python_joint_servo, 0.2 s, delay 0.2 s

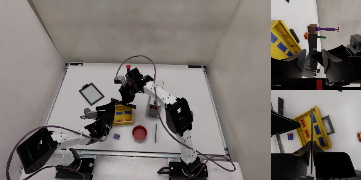R joints 36 125 108 -44 -39 -21, 346 65 134, -5 72 -69, 91 -25 -33, 4. L joints -48 77 24 22 -52 -104, 308 130 136, 94 13 -30, 32 -15 93, 44. Camera -127 -36 968, 56 3 -83, 4 -100 -1
right.servo_j([0.628, 2.174, 1.880, -0.770, -0.675, -0.361])
right.gripper.move(0.004)
left.servo_j([-0.831, 1.337, 0.424, 0.380, -0.906, -1.814])
left.gripper.move(0.044)

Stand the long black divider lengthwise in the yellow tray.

right.servo_j([0.721, 2.163, 1.934, -0.836, -0.601, -0.592])
right.gripper.move(0.000)
left.servo_j([-0.622, 0.923, 0.497, -0.296, -0.795, -1.588])
